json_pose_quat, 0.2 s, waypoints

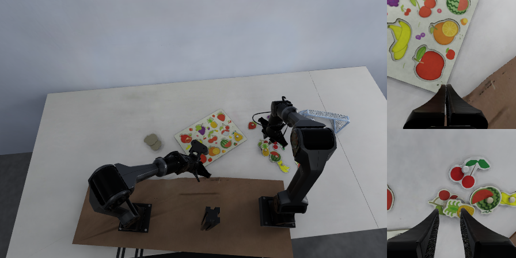R 303 -315 63, -6 -6 -100, -87 -49 8, 26. L 191 13 57, 23 -35 -91, -64 -76 13, 0. Camera -98 40 976, 46 -1 -89, -3 -100 -1
{"right": {"position": [0.303, -0.315, 0.063], "rotation": [0.043, 0.863, -0.504, -0.010], "gripper": 0.026}, "left": {"position": [0.191, 0.013, 0.057], "rotation": [0.132, 0.922, -0.322, 0.169], "gripper": 0.000}}

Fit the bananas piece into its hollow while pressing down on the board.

{"right": {"position": [0.276, -0.330, 0.065], "rotation": [0.055, 0.799, -0.598, -0.001]}, "left": {"position": [0.193, 0.011, 0.066], "rotation": [0.185, 0.911, -0.301, 0.215]}}
